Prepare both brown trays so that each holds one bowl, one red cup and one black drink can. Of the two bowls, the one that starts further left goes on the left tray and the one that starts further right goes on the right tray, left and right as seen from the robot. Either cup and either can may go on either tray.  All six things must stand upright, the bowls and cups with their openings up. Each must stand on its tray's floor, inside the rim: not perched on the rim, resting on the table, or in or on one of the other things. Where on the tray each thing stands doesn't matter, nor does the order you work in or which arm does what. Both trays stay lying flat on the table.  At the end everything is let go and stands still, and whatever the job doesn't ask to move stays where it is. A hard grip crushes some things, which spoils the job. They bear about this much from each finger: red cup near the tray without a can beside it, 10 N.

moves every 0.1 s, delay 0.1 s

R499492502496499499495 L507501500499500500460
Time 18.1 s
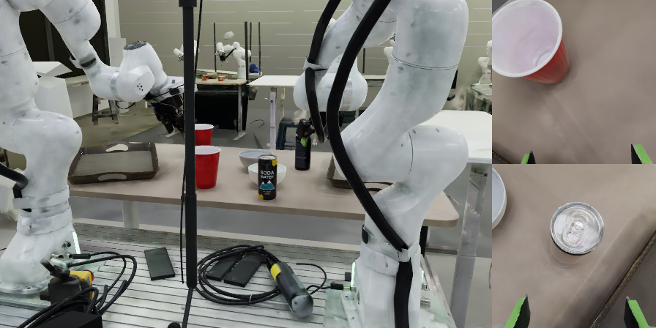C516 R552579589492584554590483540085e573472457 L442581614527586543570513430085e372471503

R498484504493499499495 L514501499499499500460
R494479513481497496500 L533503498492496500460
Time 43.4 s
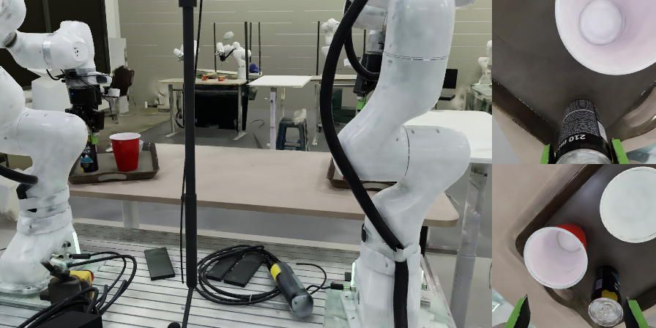C516 R591555580486599491583516553085e578472469 L375578581501600500589499454053e356483466

L498497501
L499498501
L499498500
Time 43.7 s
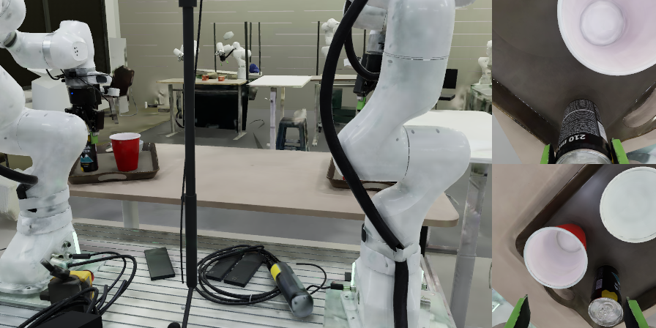C516 R591555580486599491583516553085e578472469 L375578581500600500589499454053e356483466

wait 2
L499505500
L499511500
L499514501
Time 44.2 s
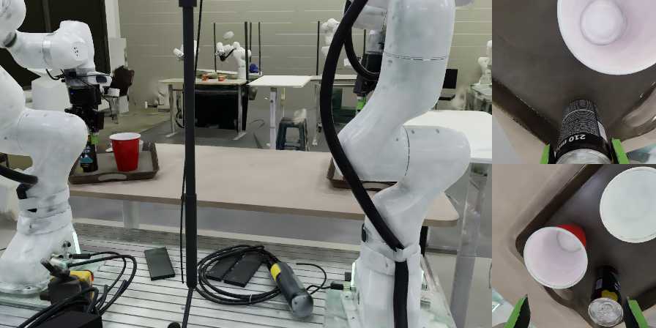C516 R591555580486599491583516553085e578472469 L375578581500600499589500454053e356483467

L499511502
L499506501
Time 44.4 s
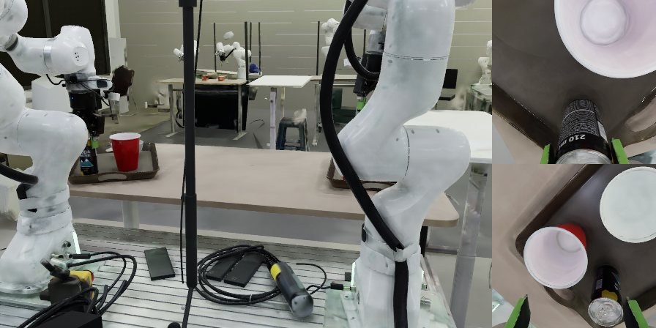C516 R591555580486599491583516553085e578472469 L375581581500600499589500454053e357482468

L499504501
L499502501501500500527
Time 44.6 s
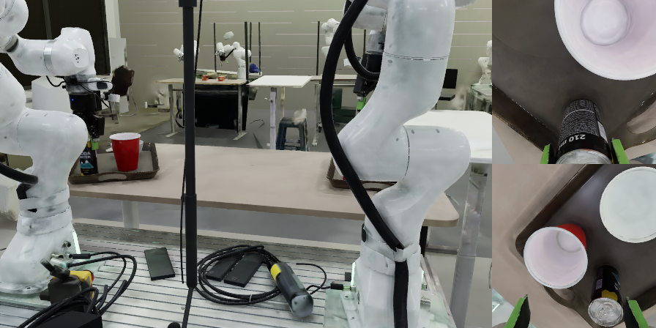C516 R591555580486599491583516553085e578472469 L375582581500600499589500454053e357482468

L499499501501500500527
L499492500500500500527
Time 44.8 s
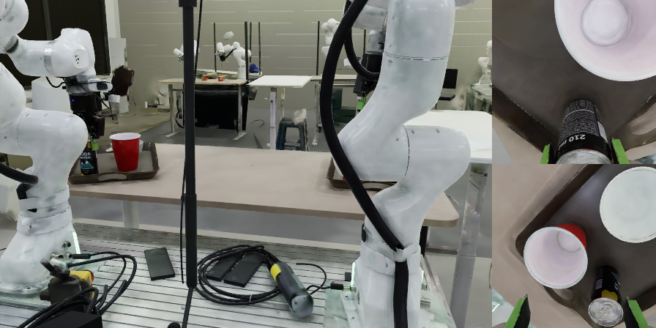C516 R591555580486599491583516553085e578472469 L375583582500600500589500454056e357482468

L499485500500501500520
L499467499500501500511
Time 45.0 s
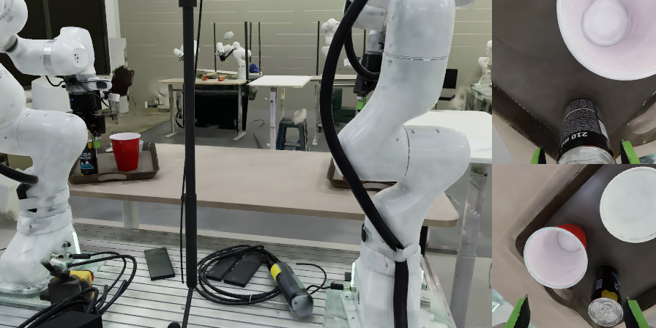C516 R591555580486599491583516553085e578472469 L375581582500600500589500454074e356483467

L501454499
L501446498499500500506
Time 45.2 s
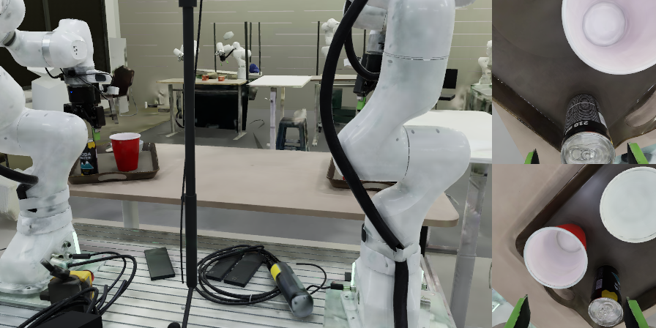C516 R591555580486599491583516553085e578472469 L374574582500600501588500453080e356484465

L501447499499500500506
L501463499499500500506
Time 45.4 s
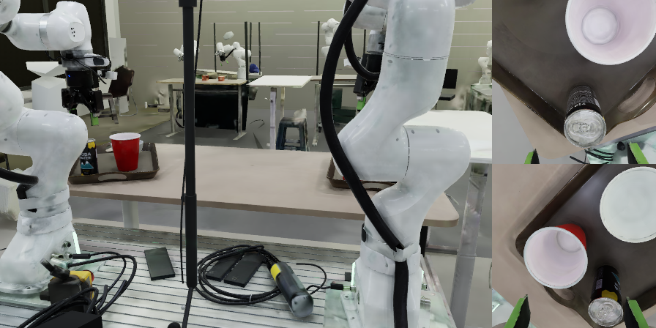C516 R591555580486599491583516553085e578472469 L374562582500600501589500454083e356485463

L501477499
L501494498
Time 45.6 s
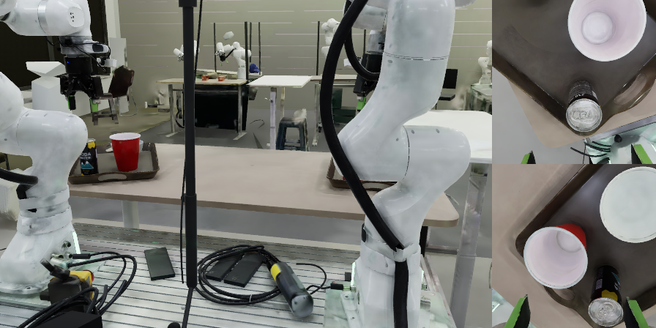C516 R591555580486599491583516553085e578472469 L374555582500600501589500454085e356485463

L502499500
L501500499
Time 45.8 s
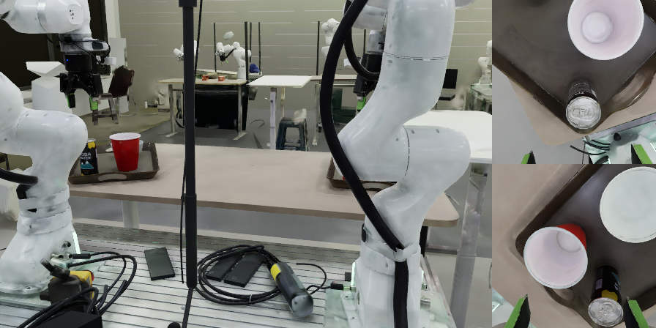C516 R591555580486599491583516553085e578472469 L374554582500600501589500454085e356485463

hold
hold
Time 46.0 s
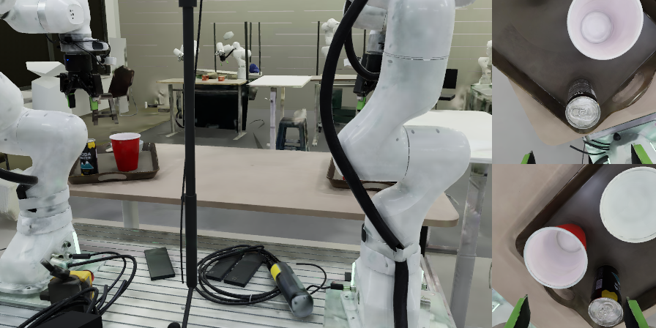C516 R591555580486599491583516553085e578472469 L375554582500600500589500454085e356485463

hold
hold
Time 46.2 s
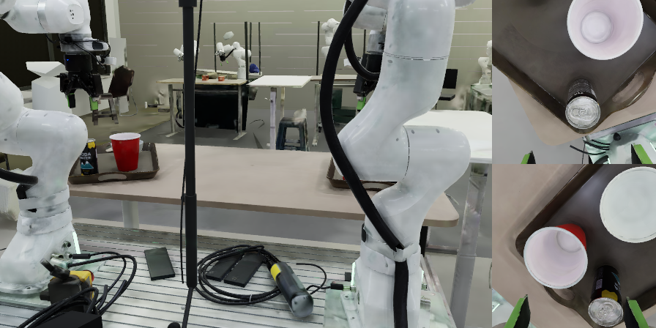C516 R591555580486599491583516553085e578472469 L375554582500600500589500454085e356485463

hold
hold
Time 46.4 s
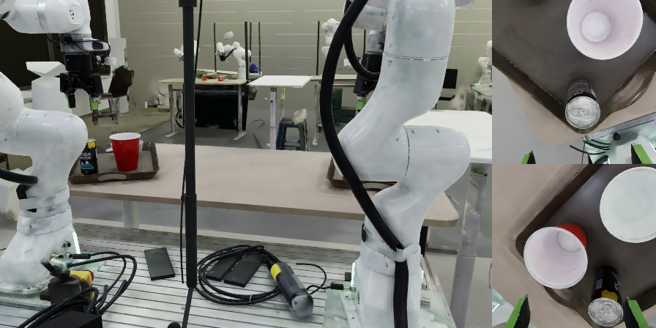C516 R591555580486599491583516553085e578472469 L375554581500600500589500454085e356485463

hold
hold
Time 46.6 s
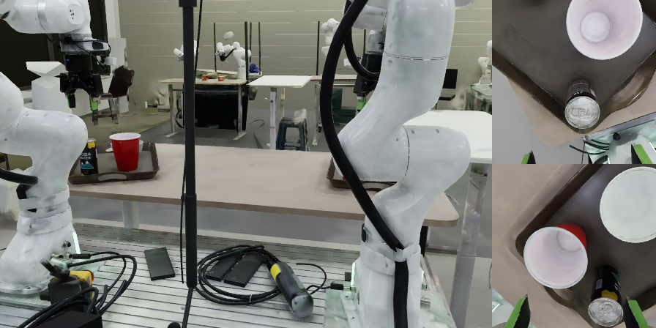C516 R591555580486599491583516553085e578472469 L375554581500600500589500454085e356485463

hold
hold
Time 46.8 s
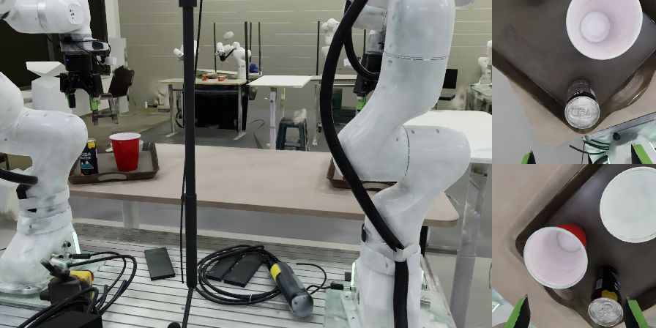C516 R591555580486599491583516553085e578472469 L375554581500600500589500454085e356485463

hold
hold
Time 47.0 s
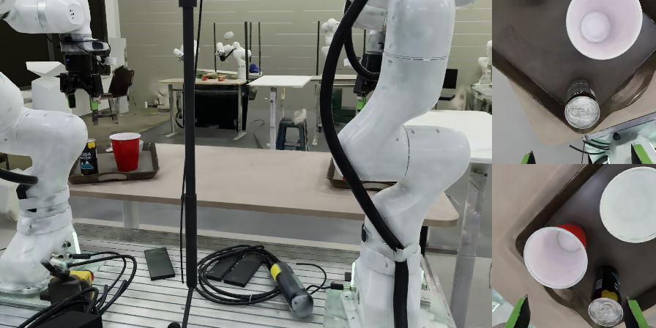C516 R591555580486599491583516553085e578472469 L375554581500600500589500454085e356485463

done
